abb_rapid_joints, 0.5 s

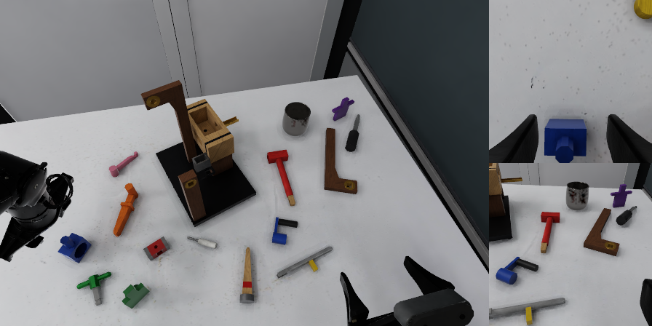R joints 6 2 2 -3 20 6, 176 -284 159, 94 5 -33, 6 -100 4, 104. L joints -13 107 -75 21 60 -93, 377 286 108, 17 32 -93, 88 -48 0, 51. Camera 81 -54 646, 57 -9 -81, -16 -99 0
T_ROB_R: MoveAbsJ [5.9,1.9,1.9,-3.1,20.3,6.1], vmax, fine, tool0;
T_ROB_R: g_MoveTo 104.1;
T_ROB_L: MoveAbsJ [-12.8,107.0,-75.0,21.2,60.0,-92.5], vmax, fine, tool0;
T_ROB_L: g_MoveTo 50.8;

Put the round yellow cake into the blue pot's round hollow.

T_ROB_L: MoveAbsJ [-5.7,118.5,-93.3,18.3,62.5,-76.0], vmax, fine, tool0;
T_ROB_L: g_MoveTo 49.6;
